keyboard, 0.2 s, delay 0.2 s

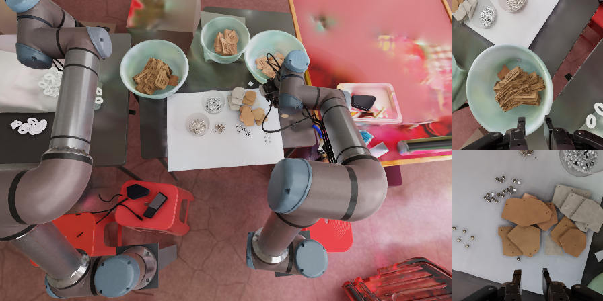R 231 992 536, -6 100 7, -38 -9 92, 27. L -411 797 613, 23 95 22, -72 32 -61, 25. Camera 1108, 4 95 30, 100 -4 0

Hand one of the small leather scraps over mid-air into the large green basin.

R> d17 f16 s4 k1 e4 x1
